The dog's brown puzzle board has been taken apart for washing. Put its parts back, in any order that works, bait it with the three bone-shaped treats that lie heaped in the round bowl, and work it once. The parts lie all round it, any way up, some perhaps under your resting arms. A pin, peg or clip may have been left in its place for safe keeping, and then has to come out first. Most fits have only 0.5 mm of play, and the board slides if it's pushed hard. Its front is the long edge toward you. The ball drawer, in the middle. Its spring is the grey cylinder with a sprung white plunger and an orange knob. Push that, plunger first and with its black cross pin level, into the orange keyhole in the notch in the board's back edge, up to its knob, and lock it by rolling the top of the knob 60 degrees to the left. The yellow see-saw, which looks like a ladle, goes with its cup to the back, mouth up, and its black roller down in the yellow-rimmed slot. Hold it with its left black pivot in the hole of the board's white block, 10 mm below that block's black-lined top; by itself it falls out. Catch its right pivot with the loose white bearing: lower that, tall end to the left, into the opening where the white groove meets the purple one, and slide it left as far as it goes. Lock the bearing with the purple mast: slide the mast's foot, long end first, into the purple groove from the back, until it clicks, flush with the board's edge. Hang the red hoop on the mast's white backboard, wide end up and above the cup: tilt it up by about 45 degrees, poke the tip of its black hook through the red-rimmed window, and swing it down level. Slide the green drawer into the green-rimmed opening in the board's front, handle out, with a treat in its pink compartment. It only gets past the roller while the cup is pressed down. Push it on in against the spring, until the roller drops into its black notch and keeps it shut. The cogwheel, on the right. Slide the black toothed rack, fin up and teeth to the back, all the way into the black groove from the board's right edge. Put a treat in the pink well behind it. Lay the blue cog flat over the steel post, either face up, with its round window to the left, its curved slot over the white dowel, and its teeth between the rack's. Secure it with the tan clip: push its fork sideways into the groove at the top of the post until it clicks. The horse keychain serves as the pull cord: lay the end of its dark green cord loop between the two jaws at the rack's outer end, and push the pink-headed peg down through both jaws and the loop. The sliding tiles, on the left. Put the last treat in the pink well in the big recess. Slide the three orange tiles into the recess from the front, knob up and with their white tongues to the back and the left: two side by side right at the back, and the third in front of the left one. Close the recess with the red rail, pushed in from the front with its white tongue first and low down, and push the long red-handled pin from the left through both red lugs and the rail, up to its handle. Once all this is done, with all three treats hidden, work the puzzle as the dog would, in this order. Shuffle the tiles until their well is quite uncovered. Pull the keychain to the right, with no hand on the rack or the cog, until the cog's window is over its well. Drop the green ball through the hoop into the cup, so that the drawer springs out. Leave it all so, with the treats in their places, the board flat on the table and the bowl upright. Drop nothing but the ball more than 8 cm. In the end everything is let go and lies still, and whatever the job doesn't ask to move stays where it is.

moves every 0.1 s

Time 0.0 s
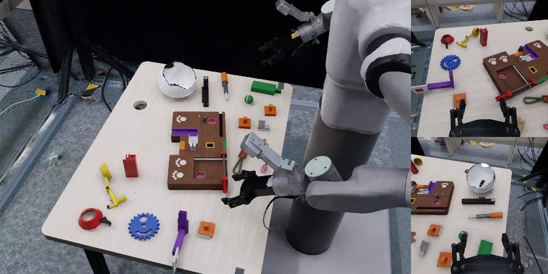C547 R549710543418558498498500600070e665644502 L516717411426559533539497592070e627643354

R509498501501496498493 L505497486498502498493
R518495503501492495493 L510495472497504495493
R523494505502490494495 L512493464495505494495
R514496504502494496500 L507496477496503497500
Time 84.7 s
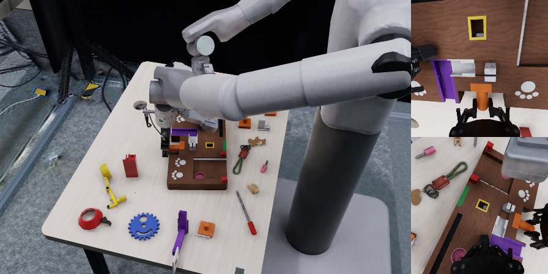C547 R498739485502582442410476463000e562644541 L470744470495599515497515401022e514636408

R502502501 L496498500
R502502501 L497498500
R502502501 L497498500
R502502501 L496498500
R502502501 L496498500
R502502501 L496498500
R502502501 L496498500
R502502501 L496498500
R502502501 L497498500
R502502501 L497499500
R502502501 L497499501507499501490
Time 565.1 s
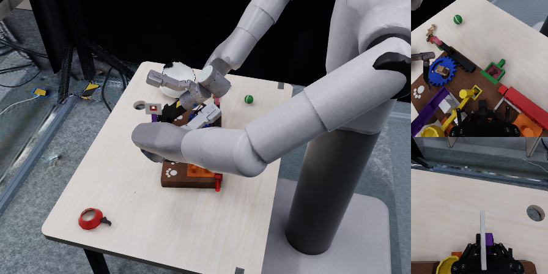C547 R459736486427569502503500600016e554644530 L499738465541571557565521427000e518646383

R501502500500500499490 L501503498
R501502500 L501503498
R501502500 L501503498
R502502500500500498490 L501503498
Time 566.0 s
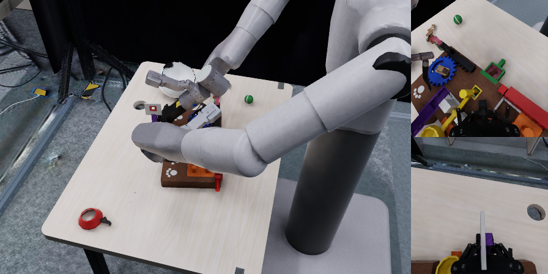C547 R460736487429570502503500600016e554643529 L499738465541571557565521427000e518646383

R501502500 L501503498
L501503498
R501501500 L501503498
R503501500 L501503498
R503501500 L501503498
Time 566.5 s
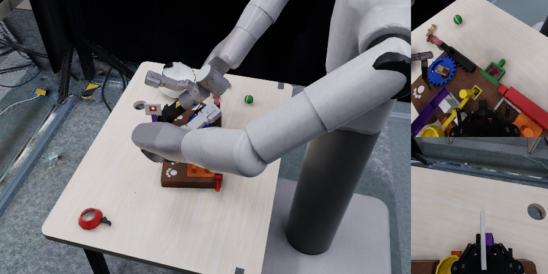C547 R460736486430571502503500600016e553643529 L499738465541571557565521427000e518646383

R504501500 L501503498
R503501500 L501503498
R502501500 L501503498
L501503498
L501503498
L501503498
L501503498
L501503498
L501503498
L501503498
L501503498
L501503498
L501503498
L501503498
R505500500 L501503498
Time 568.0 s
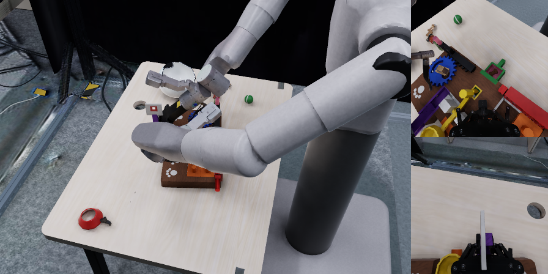C547 R461736486430571502503500600016e554643530 L499738465541571557565521427000e518646383

R509500500500500501490 L501503498
R510500500 L501503498
R509500500 L501503498
R508500500 L501503498
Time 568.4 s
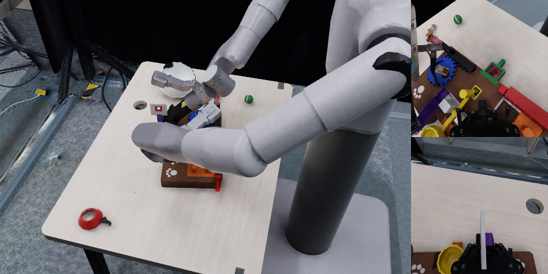C547 R464736486429570502503500600016e555643532 L499738465541571557565521427000e518646383

R504500500 L501503498
R503500500 L501503498
R504500500 L501503498
R504500500 L501503498
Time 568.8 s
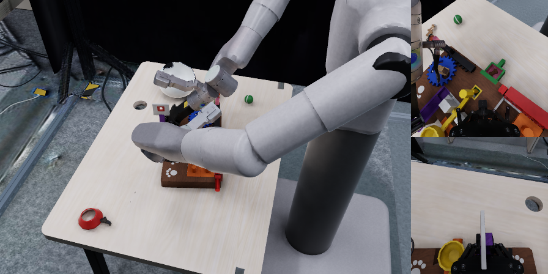C547 R466736486429570502503500600016e556643533 L499738465541571557565521427000e518646383

R504500500 L501503498
R504500500 L501503498
R503500500 L501503498
L501503498
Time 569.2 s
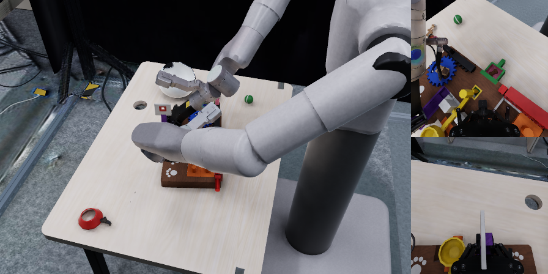C547 R467736486429570502503500600016e556643534 L499738465541571557565521427000e518646383

L501503498
L501503498
L501503498
L501503498
L501503498
L501503498
L501503498
L501503498
L501503498
L501503498
L501503498
R504500500 L501503498
R507501500 L501503498
R508501500 L501503498
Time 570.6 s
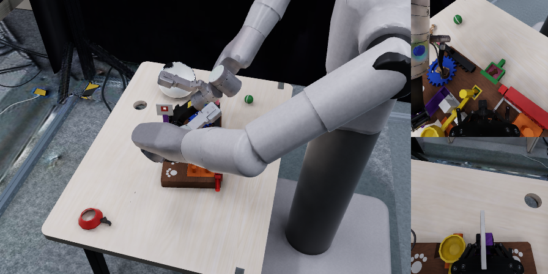C547 R469736486429570502503500600016e557644535 L499738465541571557565521427000e518646383

R507501500 L501503498
R506501500 L501503498
R506501500 L501503498
R505501500 L501503498
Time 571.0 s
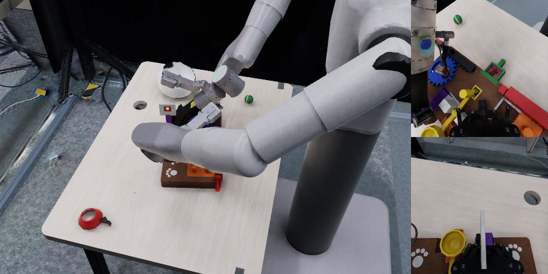C547 R471736486429570502503500600016e557644536 L499738465541571557565521427000e518646383

R505501500 L501503498
R505501500 L501503498
R504501500 L501503498
R502501500 L501503498
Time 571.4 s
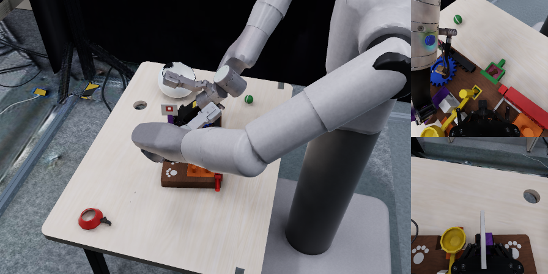C547 R472736486429570502503500600016e558644536 L499738465541571557565521427000e518646383

L501503498
L501503498
L501503498
L501503498
L501503498
L501503498
L501503498
L501503498
L501503498
L501503498
L501503498
L501503498
R501501500500500500514 L501503498
R501501500500500500506 L501503498
L501503498
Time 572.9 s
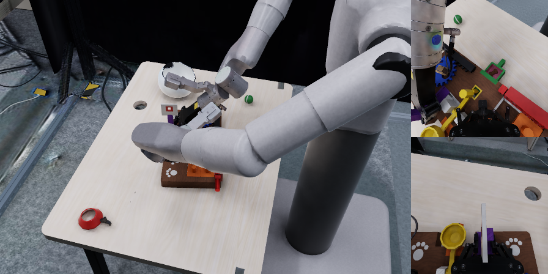C547 R474738486430571502503500600023e558644536 L499738465541571557565521427000e518646383

R496496501 L501503498
R495496501 L501503498
R495496501 L501503498
R495496501 L501503498
R496496501 L501503498
R496496501 L501503498
R496496501 L501503498
R496496500 L501503498
R496496500 L501503498
R497497500 L501503498
R497497500 L501503498
R497497500 L501503498
R497497500 L501503498
R497497500 L501503498
R497497500 L501503498
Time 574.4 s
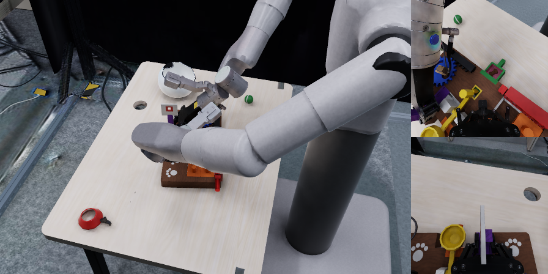C547 R473737486429571502503500600022e558644537 L499738465541571557565521427000e518646382

R498498500 L501503498
L501503498
L501503498
L501503498
R508489500 L501498498
R517479499 L501493498
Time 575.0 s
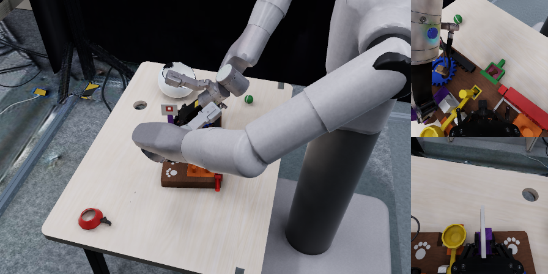C547 R474735486429570502503500600022e558643538 L500738465541571557565521427000e518646382

R525477497499499497495 L500483495499498500500
R530481495499499495495 L498475494500496499500
R528485494500500495500 L498475494500495499500
R530491491500500494493e510502509 L498481490499492499500
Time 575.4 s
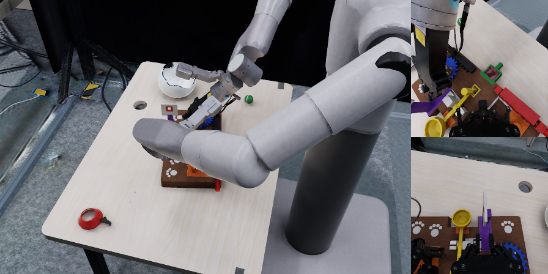C547 R486727484433574502503500600017e561640545 L500731462539572558570518431000e518642373

R534496489499500493493e512506507 L499485487500489499500
R537501489499500492495 L499487484499488499500
R538508489499500491495 L500488483499488498500
R536510488499500491500 L500487484499487498500
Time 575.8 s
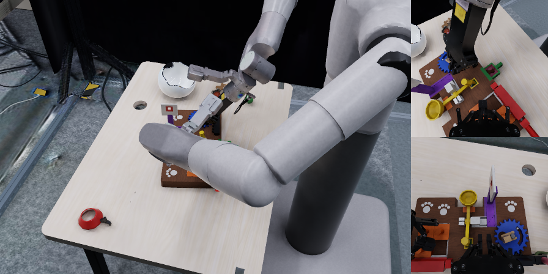C547 R499727480441581502504501600007e564641546 L499727455529573562581515444000e521639361

R536512489500499492500 L500489483499487499500
R536514489500499492496 L501489484499488499500
R538516488499499491500e510513497 L500489483499488498500
R536515487499499492500e511514496 L500488484499488498500
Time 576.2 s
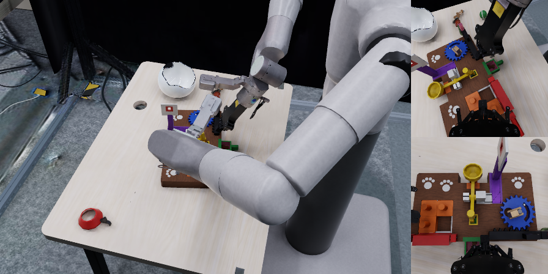C547 R512731476450586501503500600000e567644545 L499723448519574565591512459000e526635350

R537515488499500492500 L500489484499488499500
R537515488500500491500 L500489484499488499500e518494478
R536515487499500491500 L500490484499488498500e517494480
R532521487499499493500 L500490483499487498500
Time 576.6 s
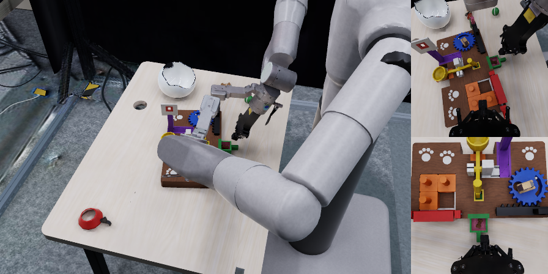C547 R524737472459591501504501600000e569648543 L499720442509575565597509476000e532632342

R529528490500499494500 L500490481499486498500
R524527492500500495500 L500491484499488498500
R514515495500500497500 L500491481498486498500
R507506497 L500490478498483498500
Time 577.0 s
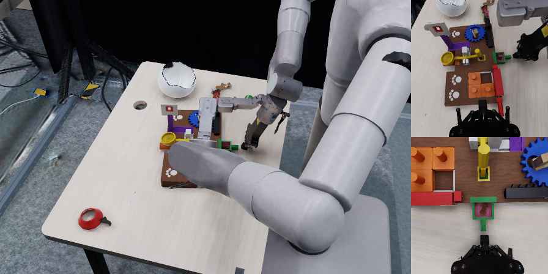C547 R531744470463593501504501600000e571652541 L498717434498577564600506496000e539627335

R503502498 L500490475498482498500
R503502499 L501491475498482498500
R502502499 L501492475498482498500
R502502499 L501493474498482497500
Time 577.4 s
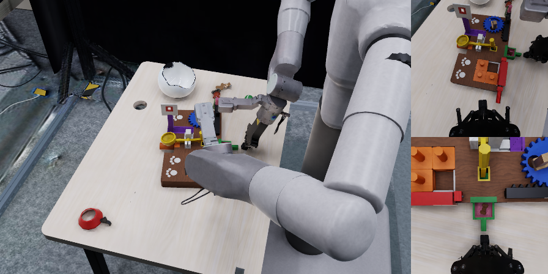C547 R531744470463593501504500600000e571652541 L498714424484579559597503523000e546621329

R503501499 L500493474497482497500
R503501498 L500494475497482498500
R503501498e494496499 L501494476498482498500
R503501499e493495499 L501496475498482498500
